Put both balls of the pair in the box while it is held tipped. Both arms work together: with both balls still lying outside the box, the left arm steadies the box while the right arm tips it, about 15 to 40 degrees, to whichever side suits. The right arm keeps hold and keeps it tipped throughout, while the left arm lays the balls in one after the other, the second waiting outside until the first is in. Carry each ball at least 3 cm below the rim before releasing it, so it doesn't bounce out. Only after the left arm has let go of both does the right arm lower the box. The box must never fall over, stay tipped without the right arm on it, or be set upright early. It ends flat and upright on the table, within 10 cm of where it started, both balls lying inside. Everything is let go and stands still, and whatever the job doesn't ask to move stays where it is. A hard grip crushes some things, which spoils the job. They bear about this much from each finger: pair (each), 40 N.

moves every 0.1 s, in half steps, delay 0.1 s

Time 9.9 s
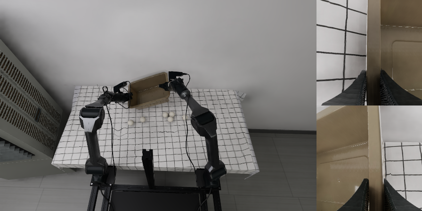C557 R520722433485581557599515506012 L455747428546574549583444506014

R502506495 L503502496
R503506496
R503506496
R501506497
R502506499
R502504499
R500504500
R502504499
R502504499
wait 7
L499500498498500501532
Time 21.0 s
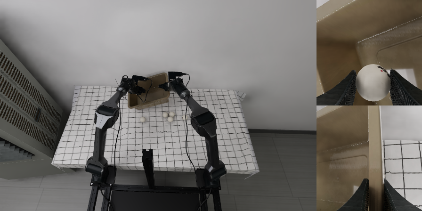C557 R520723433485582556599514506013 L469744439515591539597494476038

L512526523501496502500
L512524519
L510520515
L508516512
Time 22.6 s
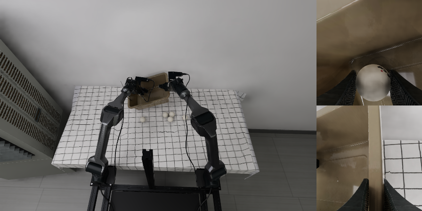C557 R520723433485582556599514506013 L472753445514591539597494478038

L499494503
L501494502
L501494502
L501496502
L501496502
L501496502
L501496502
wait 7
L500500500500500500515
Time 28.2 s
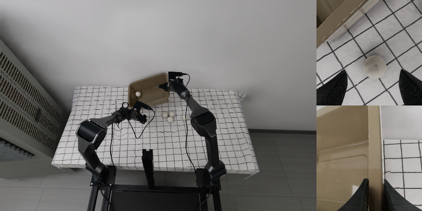C557 R520723433486582555599513506013 L475744389523589540587500450061

L496514493
L497508495
hold
hold
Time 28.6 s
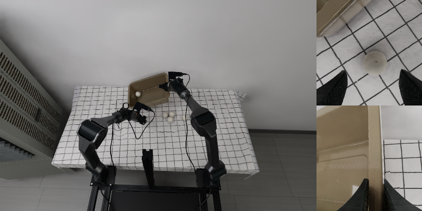C557 R520723433486582555599513506013 L474746388522589539587500450061

hold
hold
L507516505
L512532510
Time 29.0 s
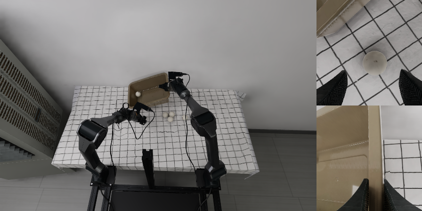C557 R520723433486582555599513506013 L474747387522590538587500450061

L512526510
L513524513
L512522516
L513522518
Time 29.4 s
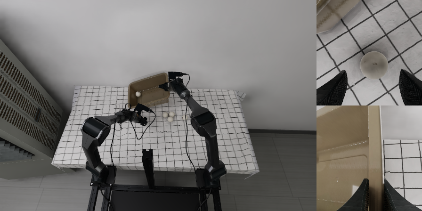C557 R520723433486582555599513506013 L475753388522590537587500450061

L513518518
L514510520
L513502518
L514500520505500497500
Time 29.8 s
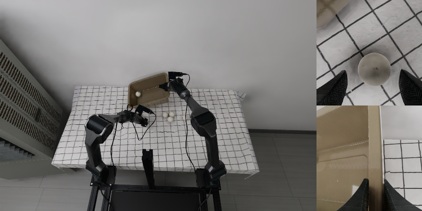C557 R520723433486582555599513506013 L476757389521591536587500450061

L513502518
L514504520
L512502519
L511496517504500496495
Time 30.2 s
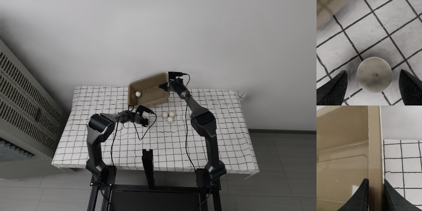C557 R520723433486582555599513506013 L477759390521591536587500450061

L510492515504500496495
L509490513505500497492
L507490514505500497492
L505490515505498497492
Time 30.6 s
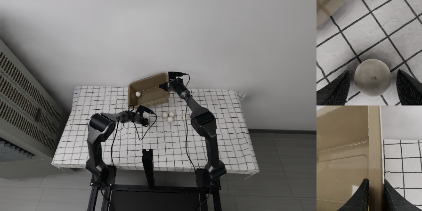C557 R520723433486582555599513506013 L477760390522590536587499450052

L506490513504500498492
L505492511504500498492
L502496508502500499492
L499498503501500502492
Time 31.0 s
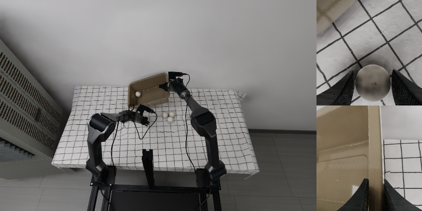C557 R520723433486582555599513506013 L478759392523590538587499450039

L501500502500500500492
L500500500500500500492
L500500500500500500495
L500500500500500500495
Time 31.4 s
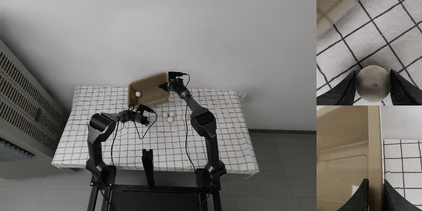C557 R520723433486582555599513506013 L478759392523590538587500450038

L500500500500500500506
hold
hold
hold
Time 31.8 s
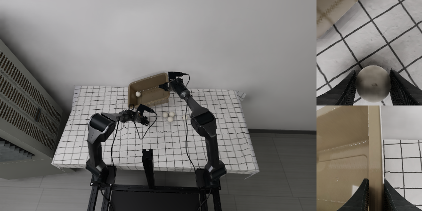C557 R520723433486582555599513506013 L478759392523590538587500450038

L496478496497498499500
L494456492495496498500
L482418495492490497500
L470390502490488498500
L457378517488484499500
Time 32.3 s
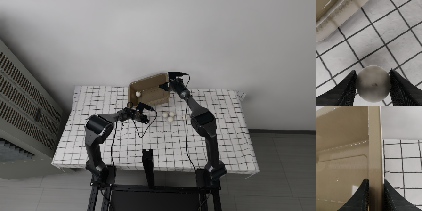C557 R520723433486582555599513506013 L477748392523590537588497453038

L450380525489484501500
L452398542487484502500
L454416556487484502500
L467450568489486501500
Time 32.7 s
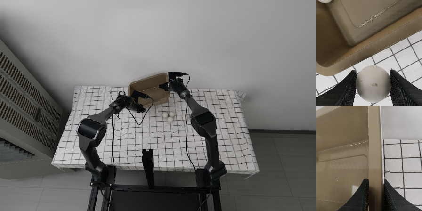C557 R520723433486582555599513506013 L471730401520591535592495461038

L476484572487486502500
L481504565487488502500
L491524563487488502500
L497536562489488501500
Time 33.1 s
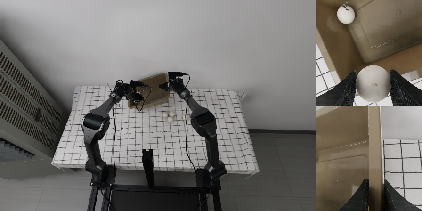C557 R520723433486582555599513506013 L468728414518593533594493467038

L502544562490490503500
L505556551490490503500
L507564541491490504500
L509562531491490504500
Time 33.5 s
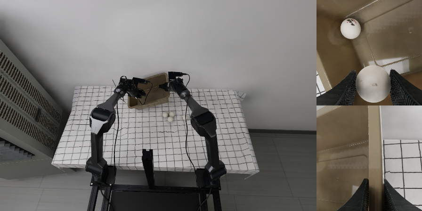C557 R520723433486582555599513506013 L470737425516594530596493472038

L508548521493494504500
L509540509495496503500
L510534502
L509530500496496502500
